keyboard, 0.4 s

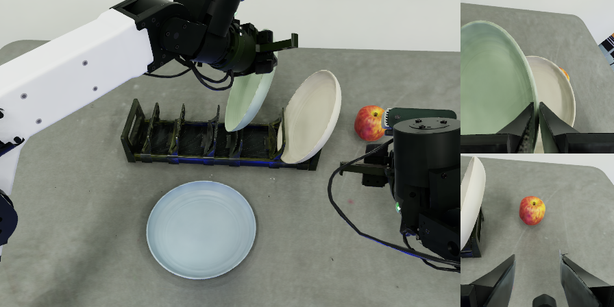R 248 414 346, 24 51 82, 97 -13 -21, 37. L 66 358 494, 60 59 54, 80 -44 -41, 4. Camera 612, 0 77 64, 100 0 0

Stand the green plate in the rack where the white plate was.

L> d5 f1 x4
